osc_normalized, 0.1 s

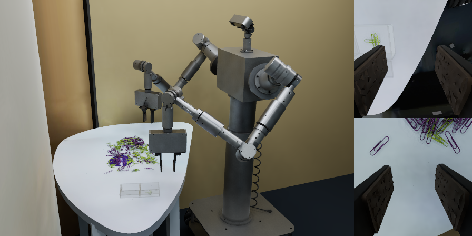R 408 -232 108, 1 0 -100, 64 -77 1, 39. L 496 355 113, 1 0 -100, -96 27 -1, 44. Camera 938 1675 839, -32 -88 -34, -94 34 0

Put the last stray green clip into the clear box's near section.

done
